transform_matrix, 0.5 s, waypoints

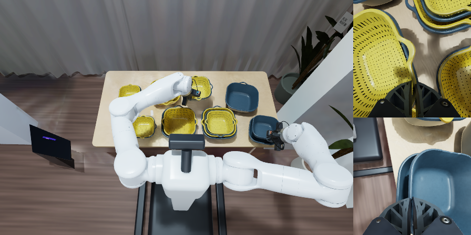R 262 -486 131, 29 20 -94, 95 -18 26, 2. L 508 -44 159, 25 -26 -93, -91 27 -32, 4. Camera -193 31 1240, 46 0 -89, 1 -100 0
right matrix: 0.121 0.948 0.293 0.262 0.963 -0.184 0.196 -0.486 0.240 0.258 -0.936 0.131; gripper: 0.002
left matrix: -0.333 -0.908 0.254 0.508 -0.927 0.266 -0.265 -0.044 0.173 -0.324 -0.930 0.159; gripper: 0.004

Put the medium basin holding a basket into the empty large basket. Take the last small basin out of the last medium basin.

right matrix: 0.097 0.951 0.294 0.290 0.966 -0.162 0.203 -0.453 0.241 0.264 -0.934 0.175; gripper: 0.000
left matrix: -0.351 -0.902 0.250 0.462 -0.920 0.283 -0.269 -0.017 0.172 -0.325 -0.930 0.175; gripper: 0.000
